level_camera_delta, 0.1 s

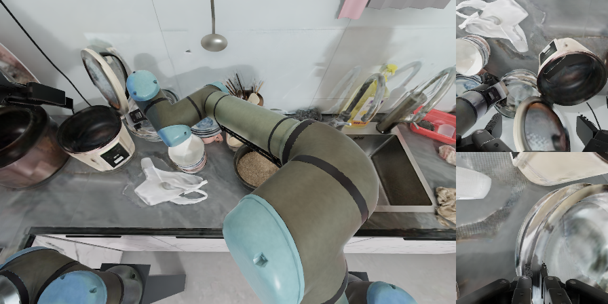R -273 615 492, -20 92 34, -46 -39 79, 10. L -401 322 322, 4 86 51, -100 3 3, 87. Camera 943, -2 86 51, 100 2 0

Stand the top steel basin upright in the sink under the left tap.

R511482497515500509490
